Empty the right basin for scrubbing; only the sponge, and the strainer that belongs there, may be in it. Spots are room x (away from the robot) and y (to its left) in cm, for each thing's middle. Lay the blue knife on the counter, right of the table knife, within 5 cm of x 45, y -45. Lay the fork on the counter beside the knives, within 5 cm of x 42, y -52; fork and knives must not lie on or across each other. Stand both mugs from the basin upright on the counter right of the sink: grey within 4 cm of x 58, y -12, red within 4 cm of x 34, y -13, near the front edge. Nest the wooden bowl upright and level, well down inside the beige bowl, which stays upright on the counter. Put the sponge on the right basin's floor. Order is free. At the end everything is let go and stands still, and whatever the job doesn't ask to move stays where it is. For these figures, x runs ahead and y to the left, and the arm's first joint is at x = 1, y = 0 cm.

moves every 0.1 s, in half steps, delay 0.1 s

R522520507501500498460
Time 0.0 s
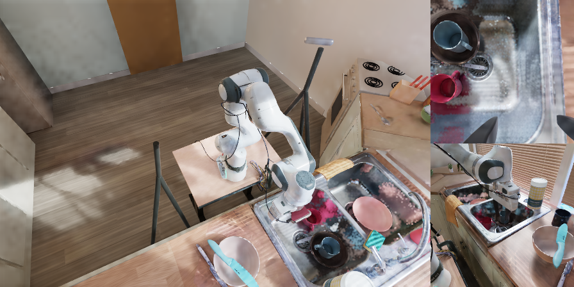C550 R577762355502600503409503460080e528644449

R545538514501500496460
R566556519502500494475
R560548517502502494494
R563552520502504494500
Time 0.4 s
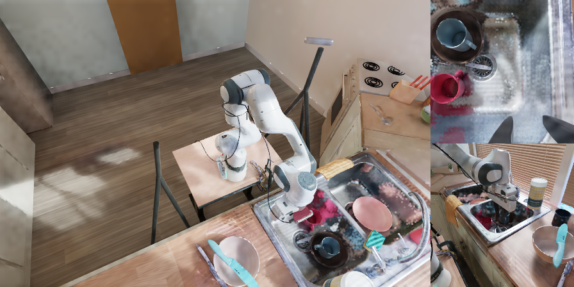C550 R581766357502600503409503458041e530644447

R568552519502504494500
R576558522502504491500
R561544518500504493500
R561548518503504492500
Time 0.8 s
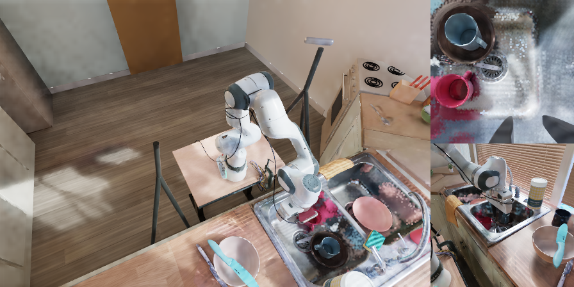C550 R590774360504600504410505458041e533645441

R564550518503504492500
R573556520502504491500
R562544514500504493500
R567546518502506494500
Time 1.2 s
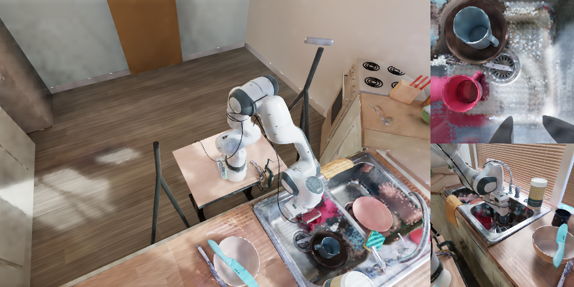C550 R598782363507600504410508457041e537646434

R571548516503506492500
R576550515503506492500
R567542510503504492500
R561540508503504492500
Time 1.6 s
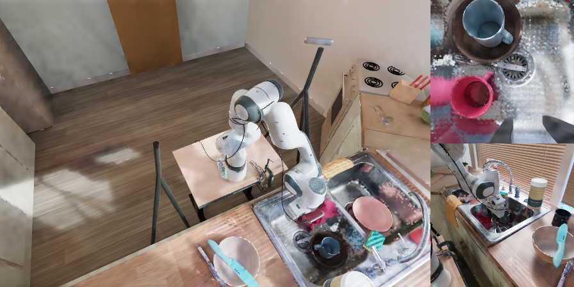C550 R606789366509600505410510458041e542648428

R556534505502504494500
R552528504502506494500
R546524505502506494500
R542518504501504496500
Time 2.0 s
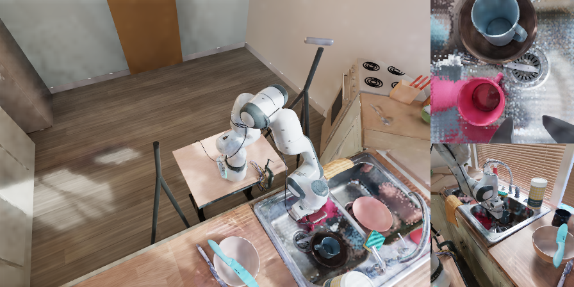C550 R612794367511599506410512458041e546650423

R536514502501504496500
R533512502501504496500
R532510501501504496500
R529510502501504496500
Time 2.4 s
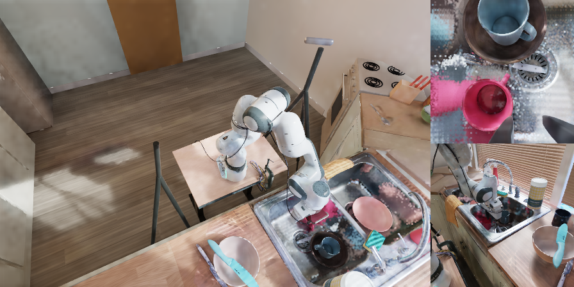C550 R616797368512599506410513458041e548652420

R529510502501506496500
R526508502500506497500
R522504501
R518500499
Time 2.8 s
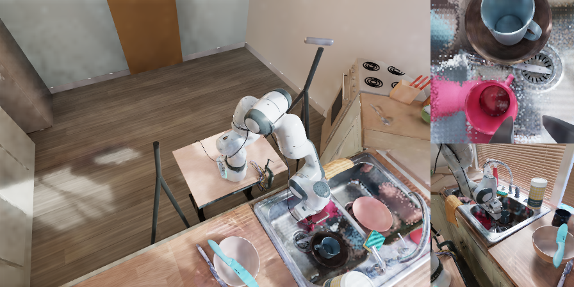C550 R618799369512599506410514458041e550652418

R515498496
R514498495
R512498497
R510500497
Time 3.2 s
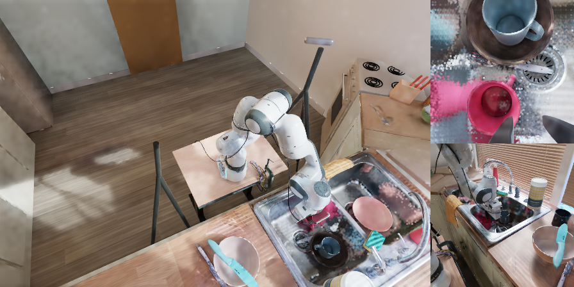C550 R619799369513599506410514459041e550653418

R507500498
hold
hold
hold
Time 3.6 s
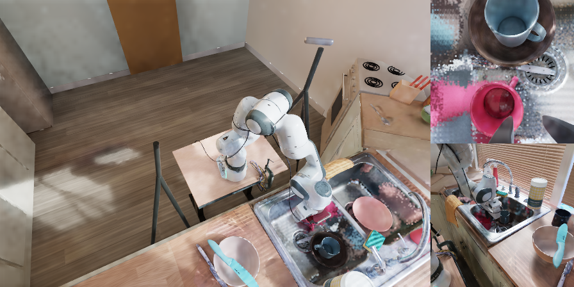C550 R620799369513599506410514460041e551653418

hold
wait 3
R506514502
R510528503
R513542502
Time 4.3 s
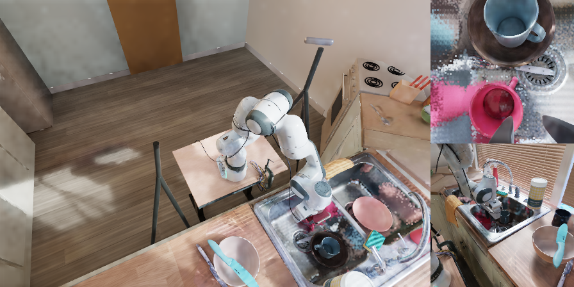C550 R620799369513599506410515460041e551653417

R510550503
R510548500
R504534498
R504526495
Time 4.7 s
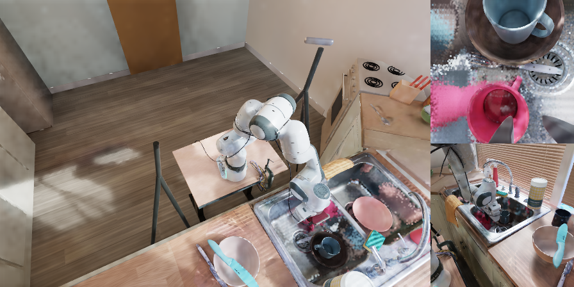C550 R622805370514599506409515460041e554656414

R504520495
R502518497
R501518498
R501520498
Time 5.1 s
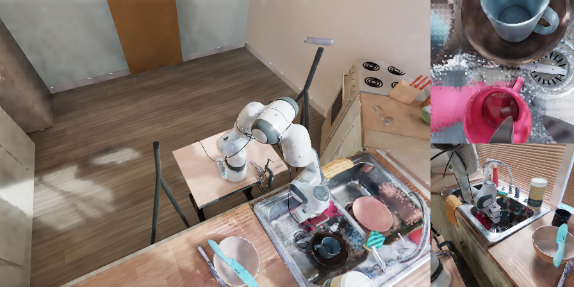C550 R622809370514599506409516461041e556658411

R501520498
R501516498
R501510498
R500506497
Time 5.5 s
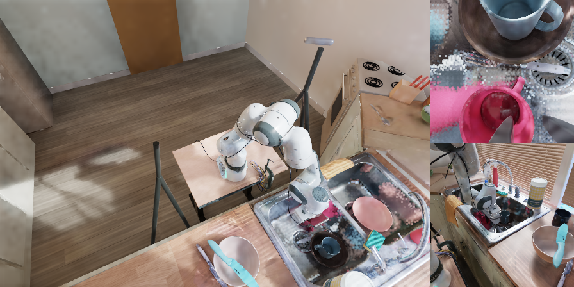C550 R622811370514599507409516461041e558659410

hold
hold
hold
hold
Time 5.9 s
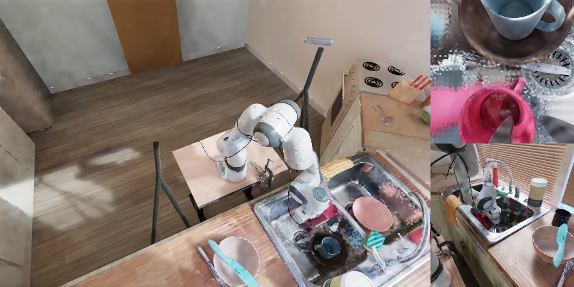C550 R623812370514599506409515460041e558660409

hold
hold
hold
R500500500503500500460
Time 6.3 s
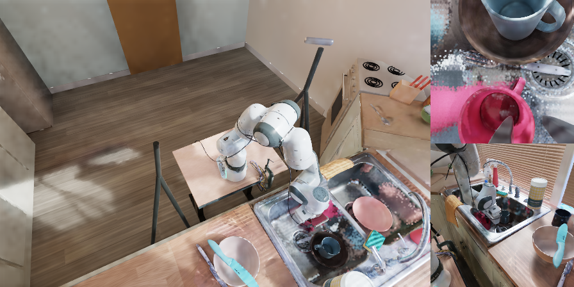C550 R622812369513599506410514460041e558660409

R500500500503500500460
R500500500503500500475
R499500502503500500491
R499500502503500500491
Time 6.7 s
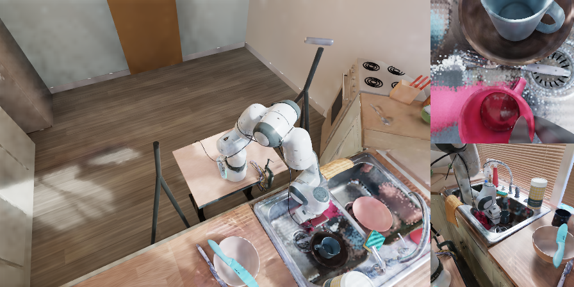C550 R623812369513599506410515460011e558660409

R499500502503500500491
R499500504
R499502504
R499502504
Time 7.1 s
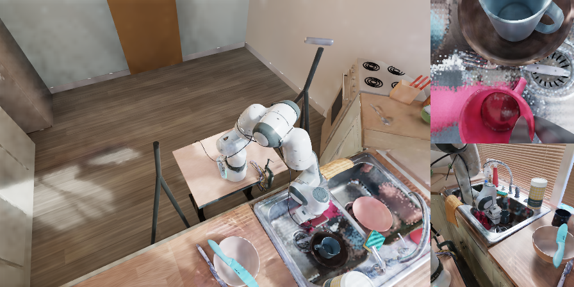C550 R622812369514599506409515460011e557660409

hold
hold
hold
R499502504
R499502504
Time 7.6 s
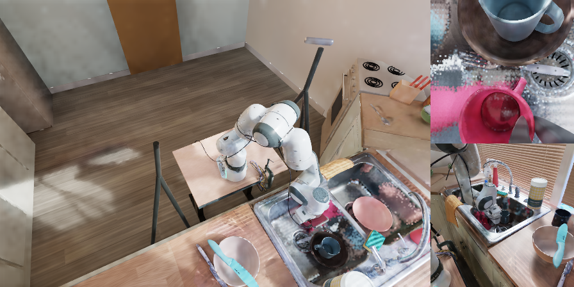C550 R622812369514599506409515460011e557660409

R499456504
R499412504
R474374501
R448346493
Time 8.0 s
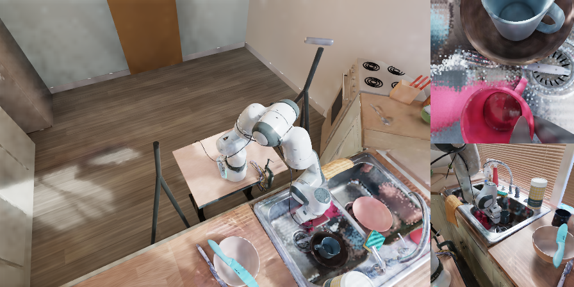C550 R623809370513599509410516460010e556658411

R448368486491500498492
R418374483490502500492
R397384488491502498492
R377386488493502500492
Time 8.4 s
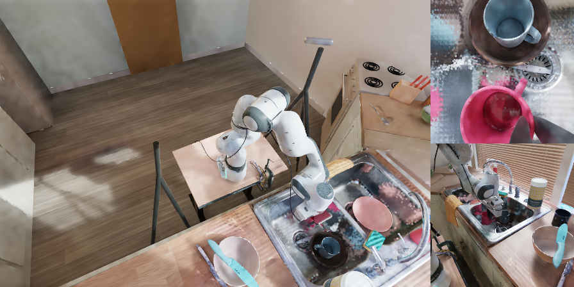C550 R617793368513599510410516459010e547651422

R363382482491502498492
R394406485491504498492
R395404486490504497492
R393402490490504497492
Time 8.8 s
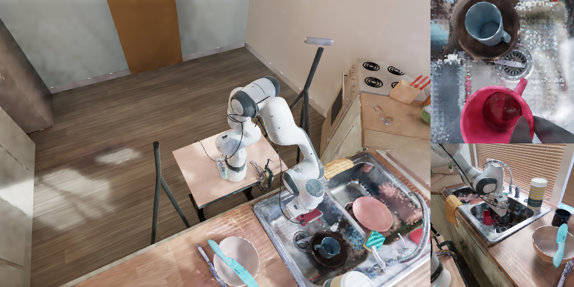C550 R600780365512599510410515459010e537646435

R378398486492504497492
R364392481492504497492
R367404480491504496492
R376420482490504497492
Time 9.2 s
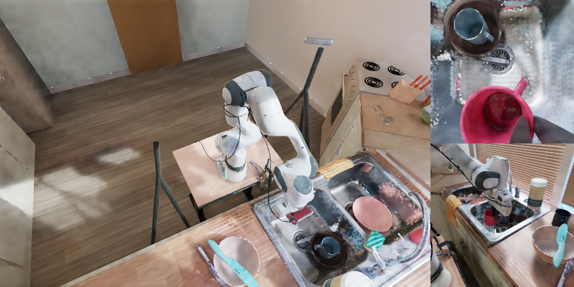C550 R585769363513599511410516459010e530644447

R385436486490502500492
R414454491490502503492
R414464491490502503492
R410468487492502504492
